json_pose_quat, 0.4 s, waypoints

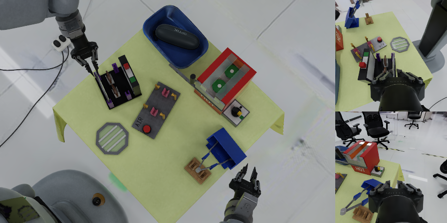R 619 -336 192, 70 25 -67, 34 -94 -1, 22. L 479 253 132, -19 -53 -83, -95 32 1, 13. Camera 361 -228 1448, 15 16 -98, 72 -69 0
{"right": {"position": [0.619, -0.336, 0.192], "rotation": [0.072, -0.899, -0.155, -0.402], "gripper": 0.022}, "left": {"position": [0.479, 0.253, 0.132], "rotation": [0.244, 0.557, -0.776, 0.167], "gripper": 0.013}}

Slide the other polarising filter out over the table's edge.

{"right": {"position": [0.620, -0.336, 0.192], "rotation": [0.072, -0.900, -0.154, -0.402]}, "left": {"position": [0.474, 0.233, 0.148], "rotation": [0.185, 0.476, -0.848, 0.144], "gripper": 0.026}}
